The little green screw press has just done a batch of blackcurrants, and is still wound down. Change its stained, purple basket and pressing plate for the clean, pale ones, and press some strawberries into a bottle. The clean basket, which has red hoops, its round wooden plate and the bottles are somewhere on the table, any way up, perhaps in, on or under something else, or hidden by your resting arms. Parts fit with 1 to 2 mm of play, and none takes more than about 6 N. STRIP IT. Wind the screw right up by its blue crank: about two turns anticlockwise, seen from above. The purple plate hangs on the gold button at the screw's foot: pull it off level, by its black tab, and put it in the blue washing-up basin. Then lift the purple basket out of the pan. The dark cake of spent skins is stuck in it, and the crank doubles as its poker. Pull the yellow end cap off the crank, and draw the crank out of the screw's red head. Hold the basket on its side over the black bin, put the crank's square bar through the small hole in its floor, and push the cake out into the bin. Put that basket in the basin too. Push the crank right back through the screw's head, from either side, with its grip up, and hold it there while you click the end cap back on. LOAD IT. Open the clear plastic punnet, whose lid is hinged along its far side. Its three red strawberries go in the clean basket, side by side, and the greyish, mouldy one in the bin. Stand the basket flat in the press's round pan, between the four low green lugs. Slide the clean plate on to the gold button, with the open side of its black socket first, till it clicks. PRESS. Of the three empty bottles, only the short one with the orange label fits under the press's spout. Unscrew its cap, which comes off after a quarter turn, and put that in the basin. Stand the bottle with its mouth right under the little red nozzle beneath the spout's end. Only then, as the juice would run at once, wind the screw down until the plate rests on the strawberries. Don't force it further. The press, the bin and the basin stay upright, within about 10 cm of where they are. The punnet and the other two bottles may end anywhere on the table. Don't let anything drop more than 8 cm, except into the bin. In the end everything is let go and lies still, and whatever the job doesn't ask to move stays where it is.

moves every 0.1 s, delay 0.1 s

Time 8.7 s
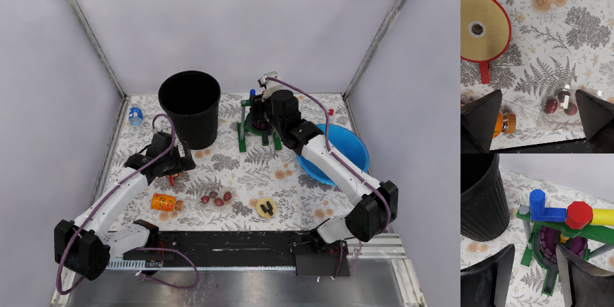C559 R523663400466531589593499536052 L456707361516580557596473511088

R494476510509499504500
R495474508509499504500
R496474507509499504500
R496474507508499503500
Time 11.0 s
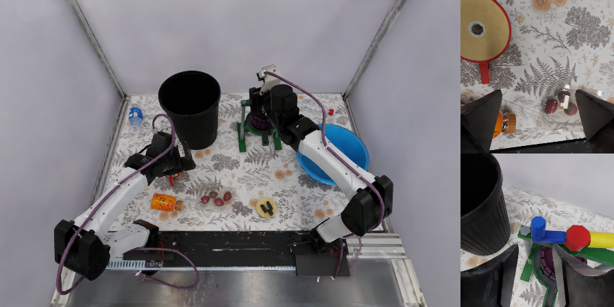C559 R521659407466524591593499536042 L456707361516580557596473511088

R495494515
R495494511501499501500
R494495508
R494496507
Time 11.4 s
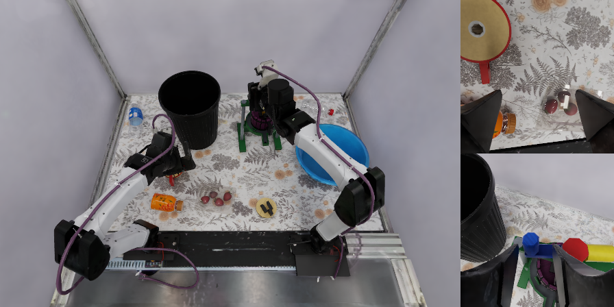C559 R521659411467525591594498534042 L456707361516580557596473511088

R494496507
R494496507
R494495508
R495493506
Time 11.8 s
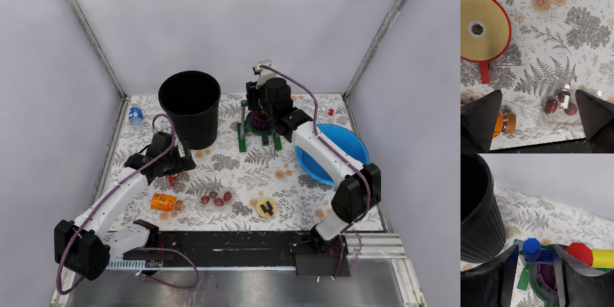C559 R520662413467526591594498534042 L456707361516580557596473511088

R495490504502498502500
R496489502503498502500
R496489501503498502500
R497491500502499502500
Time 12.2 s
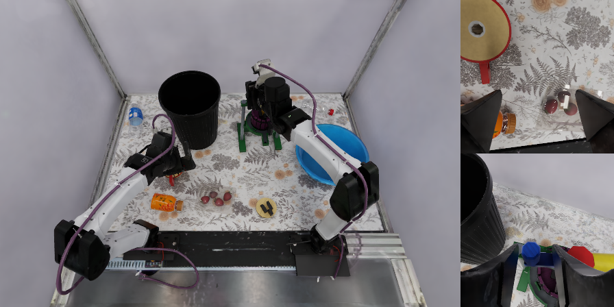C559 R520661414467526591594498534042 L456707361516580557596473511088

R497491501502499502500
R497491501
R497492501
R498496500
hold
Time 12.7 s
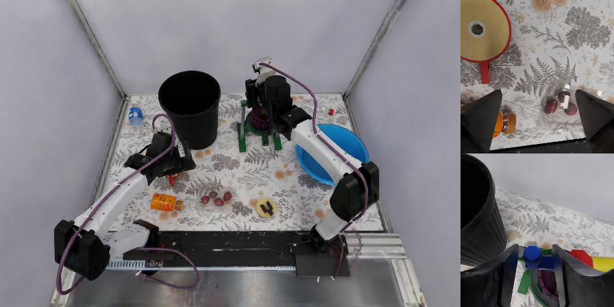C559 R519659414466524591594499535042 L456707361516580557596473511088

hold
hold
hold
R500502500
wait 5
R500502500500500499460
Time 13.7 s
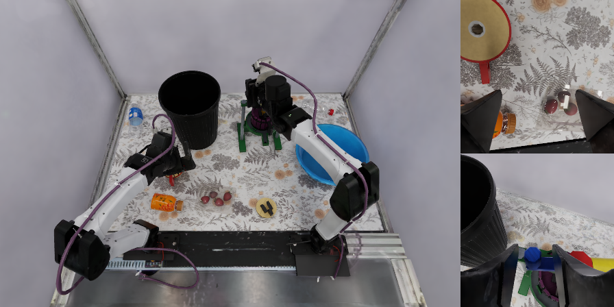C559 R519659414466523591594499535042 L456707361516580557596473511088

R500502500500500499460
R500502500500500499470
R501502500500500499483
R501502500500500499483
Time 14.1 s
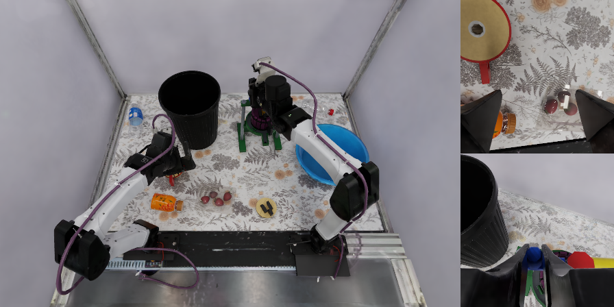C559 R519659414465523591593499536017 L456707361516580557596473511088

R501502500500500499483
hold
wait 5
R506501495
R512501489
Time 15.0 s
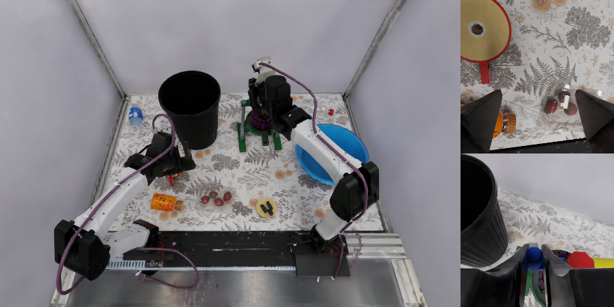C559 R519659414465523591593499536017 L456707361516580557596473511088

R522500482
R531500475
R539499477497501499490
R546499482497503499490
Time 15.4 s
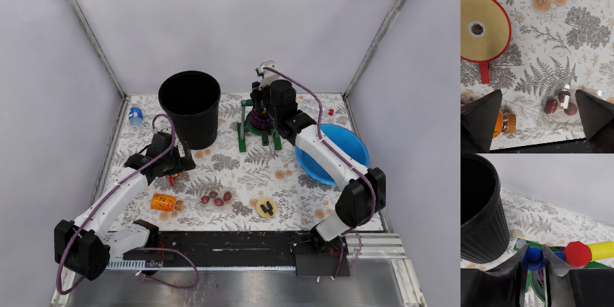C559 R521659409462521590592500539017 L456707361516580557596473511088

R550499491498504498490
R553499498499505498490
R553499508499506498490
R551499517500507497490
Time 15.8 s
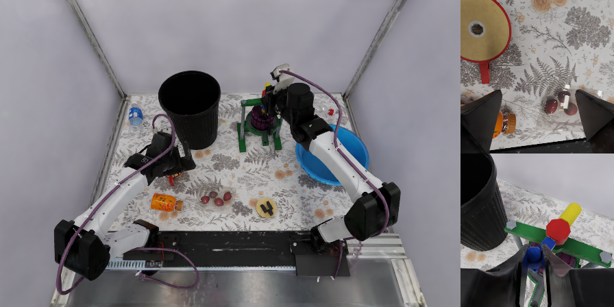C559 R533658405459523588591503541017 L456707361516580557596473511088

R544499526501507497490
R533498531501504497490
R515498532
R506498532
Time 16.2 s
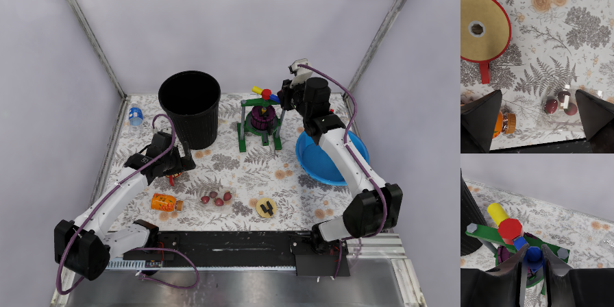C559 R545658412466523591594501534017 L456707361516580557596473511088

R496498532
R490499532
R481499530
R475500527
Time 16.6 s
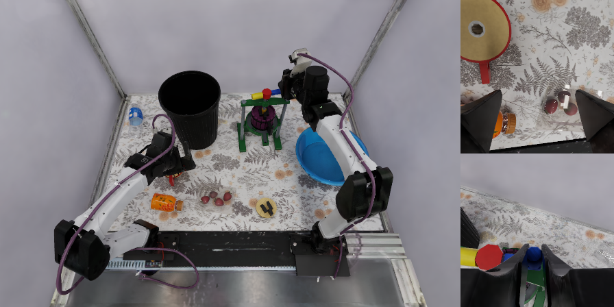C559 R545657425466522592594500534017 L456707361516580557596473511088

R468500521
R466500517
R463501509
R461502504497501500490
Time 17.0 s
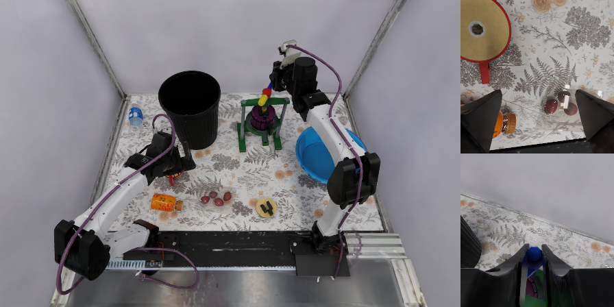C559 R536656432465521591593499536017 L456707361516580557596473511088

R462502496497501500490
R462503490497501500490
R466503483496501501490
R469502477496501501490
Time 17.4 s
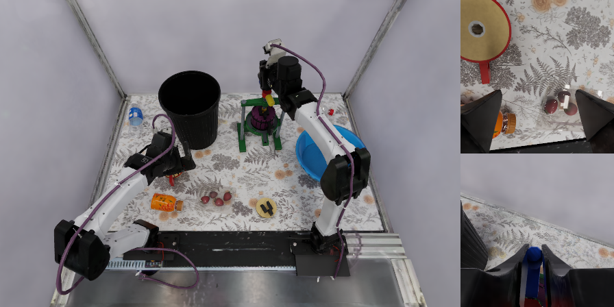C559 R526656431467521592594496535017 L456707361516580557596473511088

R476502470496500502490
R481501464496500502490
R490501458495499503490
R499500455495499502490
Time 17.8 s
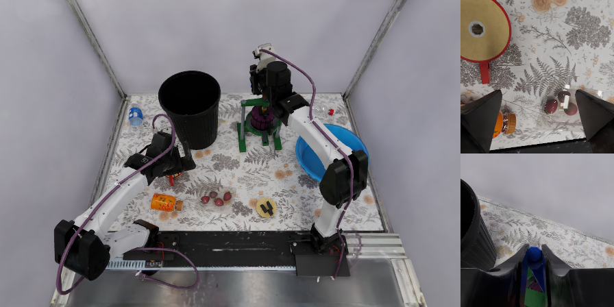C559 R519656424466521592593496536017 L456707361516580557596473511088

R512500457495501502490
R520500458495502501490
R530499464496503501490
R538499469496503500490
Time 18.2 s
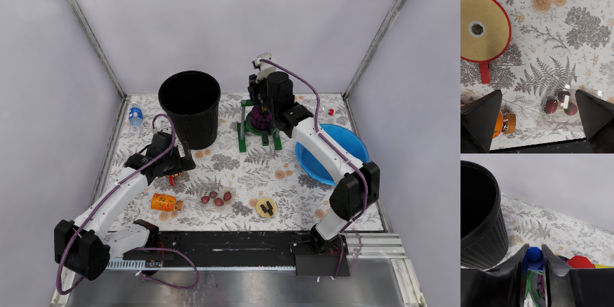C559 R519655412462521590592498539017 L456707361516580557596473511088

R545499478497504500490
R550499485497504499490
R552499495498505499490
R554499503498506498490
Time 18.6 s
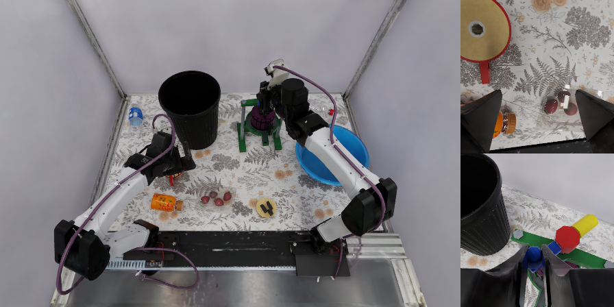C559 R528654405459523588591501542017 L456707361516580557596473511088

R552499514499507498490
R548499522500507497490
R537499530501506497490
R522499532
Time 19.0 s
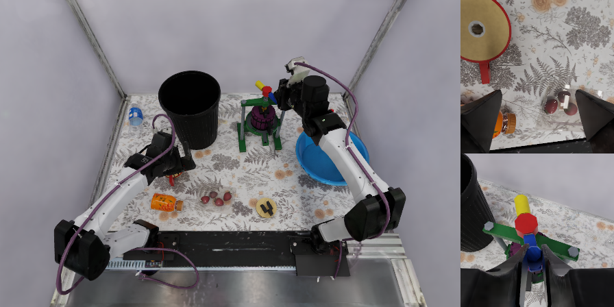C559 R543654410466523591594501535017 L456707361516580557596473511088

R508498531
R501499532
R492499532
R486499531
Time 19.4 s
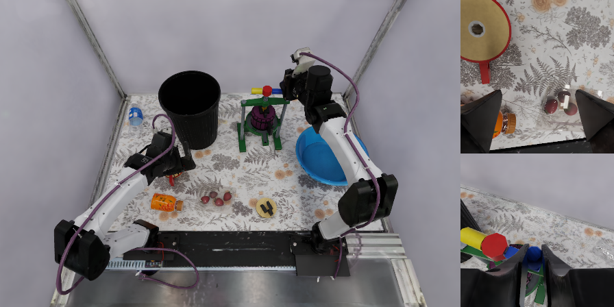C559 R546653421468523592594499533017 L456707361516580557596473511088

R477500528
R471500524
R467500519
R464501513
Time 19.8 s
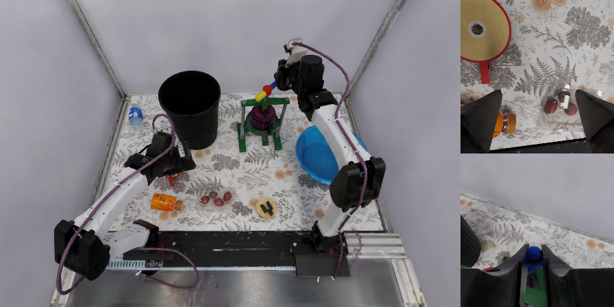C559 R540653430466521592594499535017 L456707361516580557596473511088

R462501505
R461502500497500500490
R463502492497501501490
R464502486496501501490
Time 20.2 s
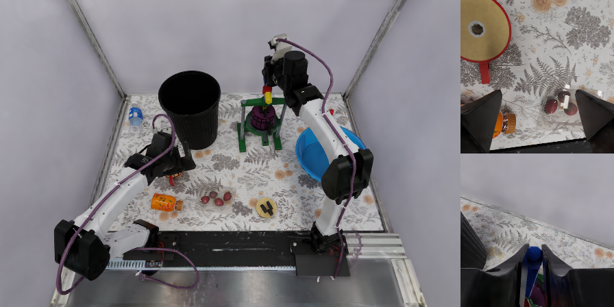C559 R529652432466521592593497536017 L456707361516580557596473511088

R469501479496501501490
R471501473496500502490
R478501467496499502490
R485500462496499503490
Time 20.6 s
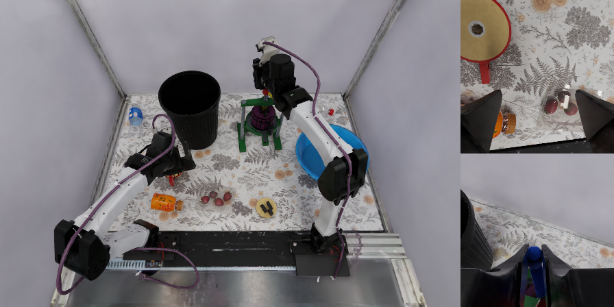C559 R522652428468521592594495534017 L456707361516580557596473511088

R490500466496499503490
R499500469495500502490
R505500475496502502490
R507500475496501502490
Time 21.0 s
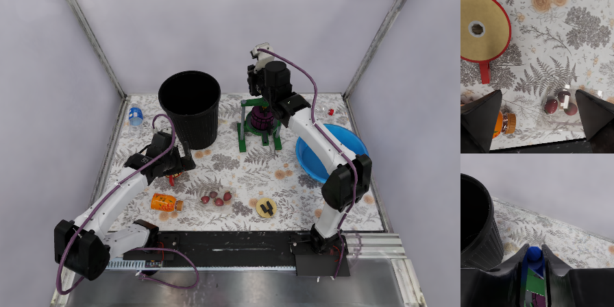C559 R518652421465521591593496537017 L456707361516580557596473511088

R508500476496502501490
R508500479496502501490
R508500484496503501490
R509500484496503501490
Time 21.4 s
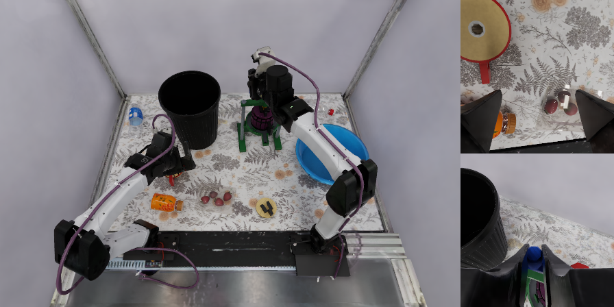C559 R518652417463521591592497538017 L456707361516580557596473511088

R510500484496503501490
R511500482496503500490
R511500484496503500490
R510500487497503500490
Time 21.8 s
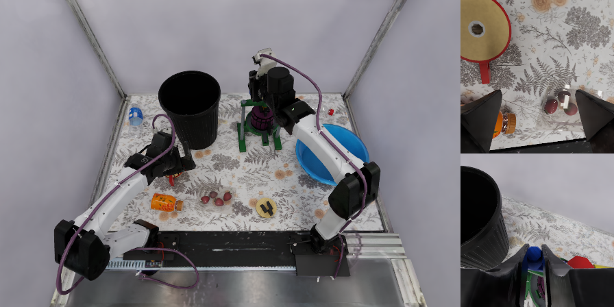C559 R518651414463521590592498538017 L456707361516580557596473511088

R510500489497503500490
R509500490497503500490
R509500492497503500490
R509500492497503500490
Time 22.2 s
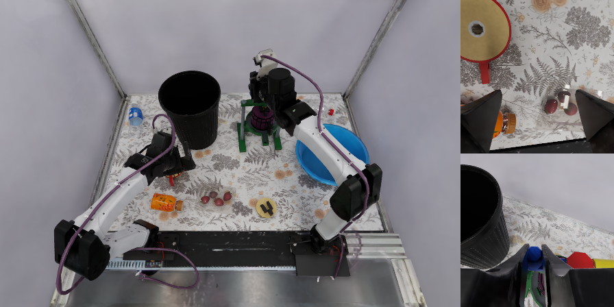C559 R519651414463521590592498538017 L456707361516580557596473511088

R508501493497503500490
R507501495498503500490
R506501498499503499490
R504501501
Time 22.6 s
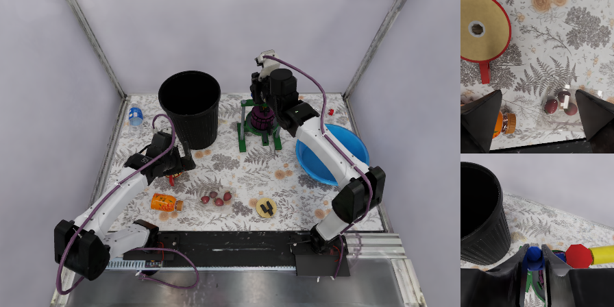C559 R520651411464523590593500537017 L456707361516580557596473511088

R503501502
R502501502
R502501502
R502501502
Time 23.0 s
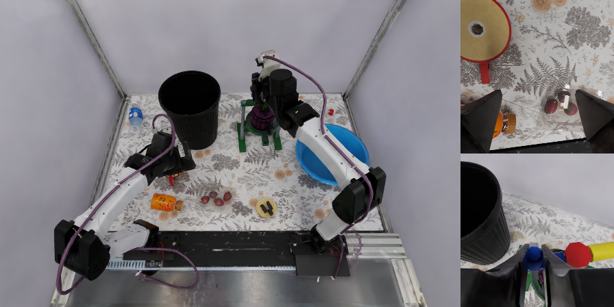C559 R520651411464523590593499537017 L456707361516580557596473511088

R502501502
R502501502
R502501502
R502501502
R502501502
R502501502
R502501502500500500517
R502501502500500500517
R501501502500500500516
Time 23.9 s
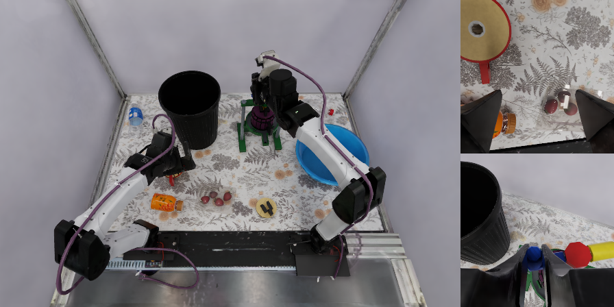C559 R522651412467524591594499534031 L456707361516580557596473511088

R496500499
R495500499
R495500499
R495500499
R499490489
R503481479
R512490472
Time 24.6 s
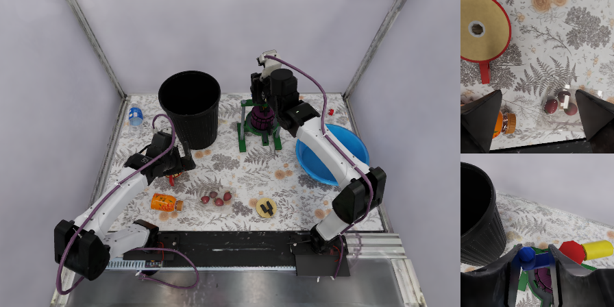C559 R522652411467525591594498534033 L456707361516580557596473511088

R520500468502497502500
R518504473502498502500
R517513481503498503500
R515519489504498503500
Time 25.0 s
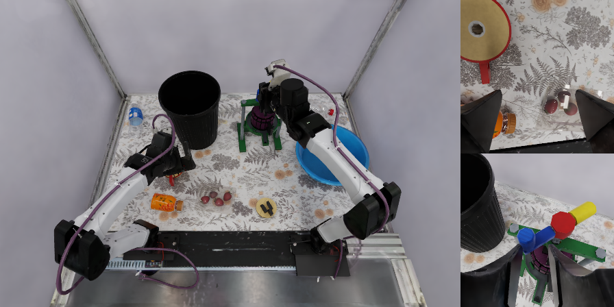C559 R530654402467525591594498534033 L456707361516580557596473511088

R513529489505496503500
R504511491506495505500
R501499491510493507506
R501494491512493508506
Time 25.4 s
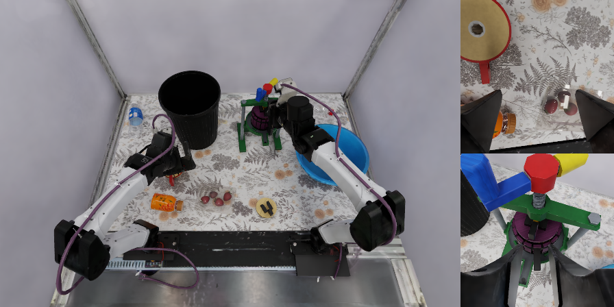C559 R537669399471530591595497532034 L456707361516580557596473511088

R505503488511493507505
R501500491510493506500
R496496497510493506500
R492494501510493506500
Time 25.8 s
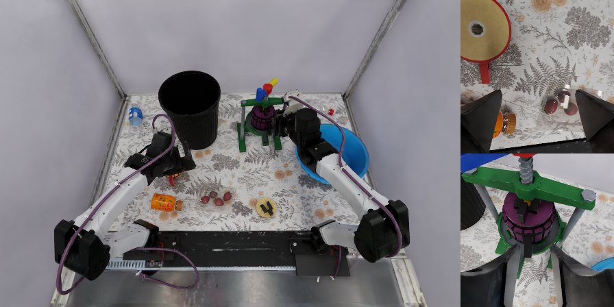C559 R543676396470527591595498532039 L456707361516580557596473511088

R492495501509493506500
R493495501509493506500
R490488501509494505500
R488483501508494505500
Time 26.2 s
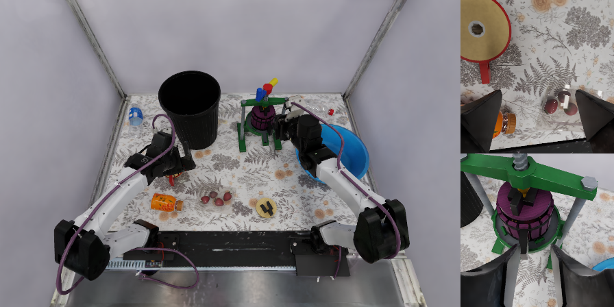C559 R545682396469525591594499533039 L456707361516580557596473511088

R486479500508494505500
R485480503507494505500
R484483505506494504500
R484485507506494504500
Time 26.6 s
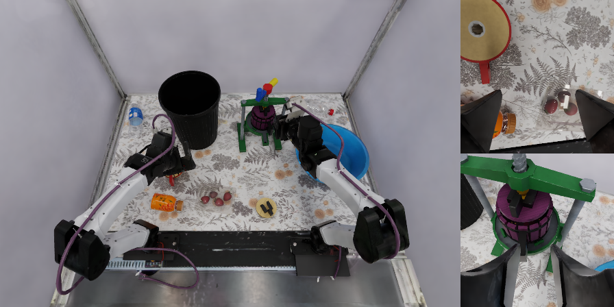C559 R544680397468523592594499533039 L456707361516580557596473511088

R483486509505495504500
R483486511505495504500
R482484511506495504500
R483480510506495504500
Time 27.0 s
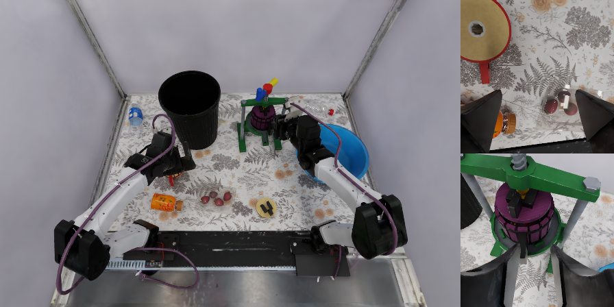C559 R544684399468525591594499534039 L456707361516580557596473511088

R483476507507494504500
R484473506508494505500
R484474505508494505500
R485475504507495504500
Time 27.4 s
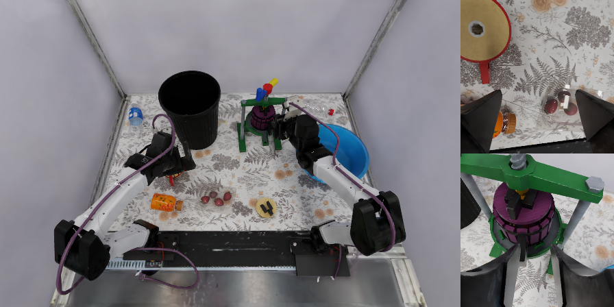C559 R543683399468524591594499534039 L456707361516580557596473511088

R485476504507495504500
R486479503506495504500
R490485502504496503500
R493495500501498502500
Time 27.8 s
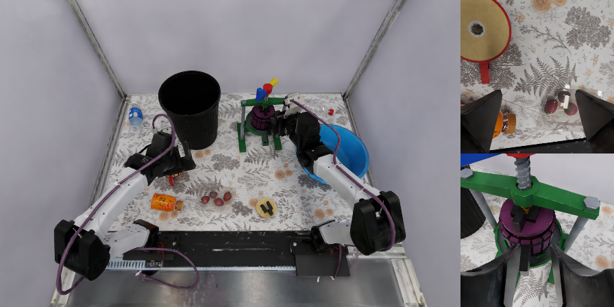C559 R541678401464518592593499536039 L456707361516580557596473511088

R496500499
R498502499
R500502500
R501502500
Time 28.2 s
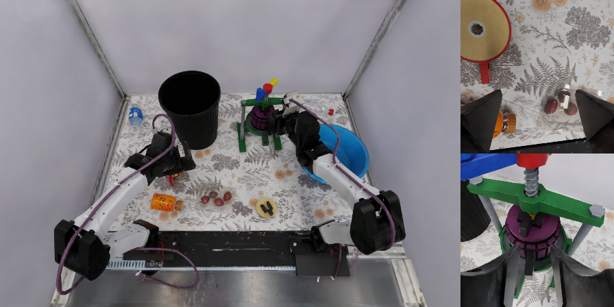C559 R540677401463517591593499538039 L456707361516580557596473511088

R501502500
R501502500
R501502499
R501502499
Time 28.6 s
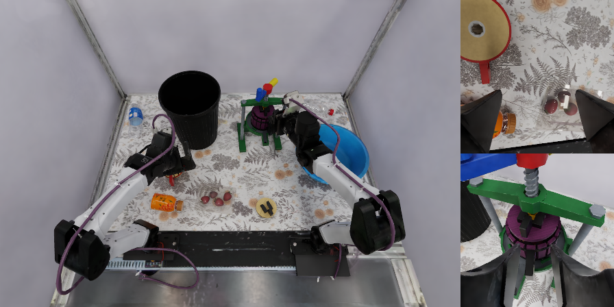C559 R540677401463517591593500538039 L456707361516580557596473511088

R501502499
R501502499
R501502499
R501502499
R496501502500508499500
R491500505500515500500
R487499508500522500500
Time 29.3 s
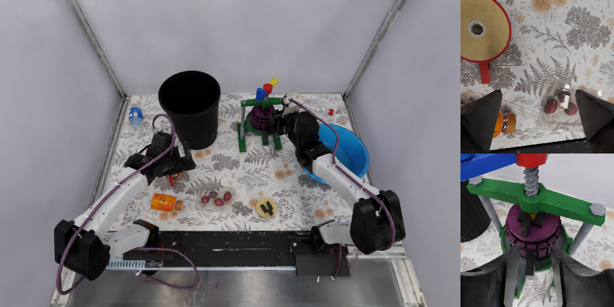C559 R538677401465518592594500535039 L456707361516580557596473511088

R490498511500528500500
R501500516500527500500
R509502516500523500500
R514505515500518500500
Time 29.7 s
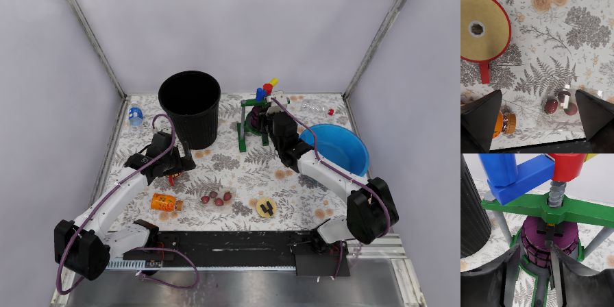C559 R530677403481518597598499519039 L456707361516580557596473511088

R515504511500513500500
R509502509500508500500
R507500510501505500500
R504501511501504500500
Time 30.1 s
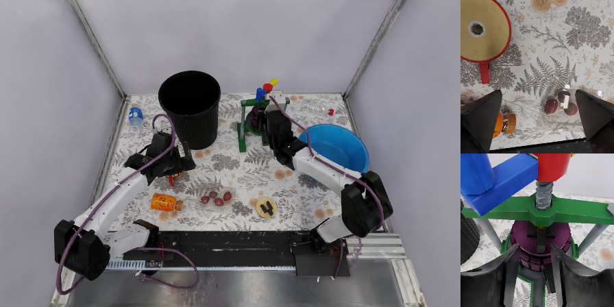C559 R532678406490518598599499511039 L456707361516580557596473511088

R504504511501503500500
R505503510501503500500
R506499508502503501500
R506494507503503501500
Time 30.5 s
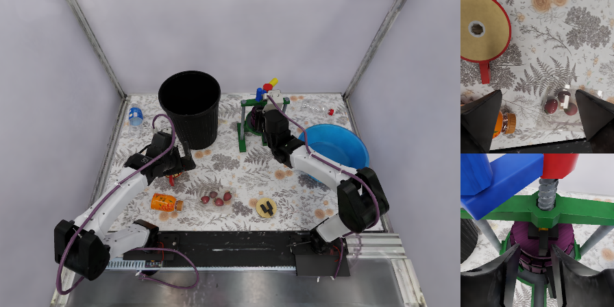C559 R532681407490521597599498510039 L456707361516580557596473511088

R506492506503503501500
R506493506503503501500
R506494505503503501500
R506496505502503501500
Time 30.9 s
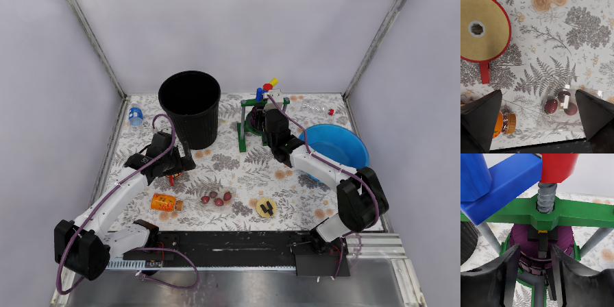C559 R532680408491519598600499509039 L456707361516580557596473511088

R505498503
R503499502
hold
hold
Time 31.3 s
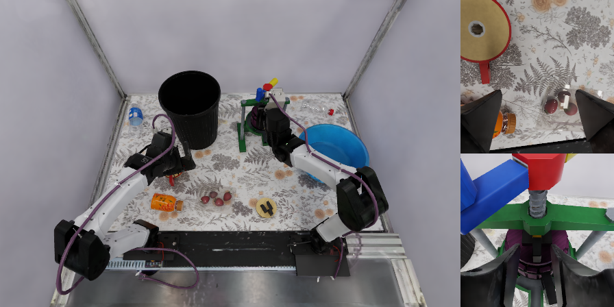C559 R533679409493518598600499507039 L456707361516580557596473511088

hold
R499500500500499500461
R499500500500499500461
R499500500500499500474
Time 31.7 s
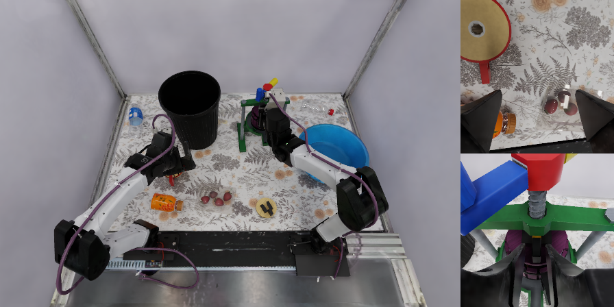C559 R534679409494518598600499506018 L456707361516580557596473511088

R496500499500498500491
R496500499500498500491
R497500499500498500491
R497500499
R497500499
R498500499
R498500499
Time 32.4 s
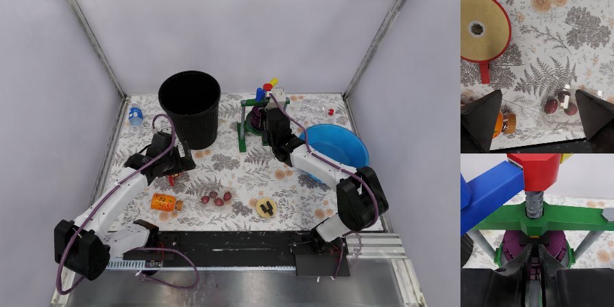C559 R534679409494518598600499506010 L456707361516580557596473511088

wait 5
R499501492
R500501485
R501501477
R504501472
R505500465
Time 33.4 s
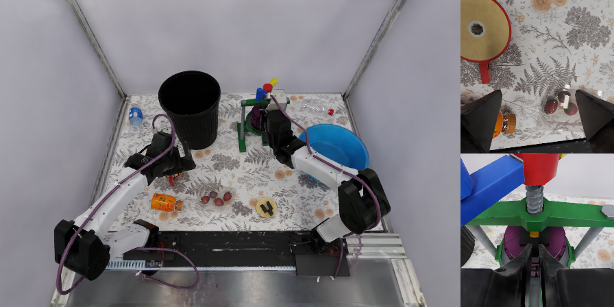C559 R534679406493517598600499508010 L456707361516580557596473511088

R505500463
R507500464
R510500475499504500491
R513499480500507500491
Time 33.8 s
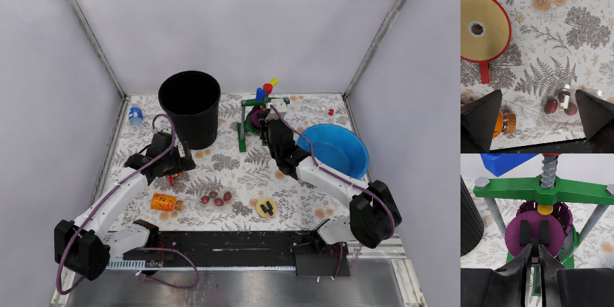C559 R532679396487518598599499514010 L456707361516580557596473511088

R514500483500507500491
R515505482498507498491
R515507483498507498491
R515507485498507498491
